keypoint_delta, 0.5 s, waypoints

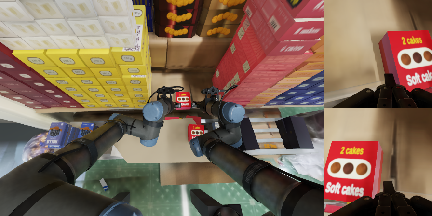R 213 698 320, -23 83 51, 97 18 14, 0. L 83 699 315, 37 80 47, 93 -33 -16, 0. Camera 1294, 2 93 38, 100 -2 0

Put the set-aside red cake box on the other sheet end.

R498513528494500498503502499 L501514528496501500504498499
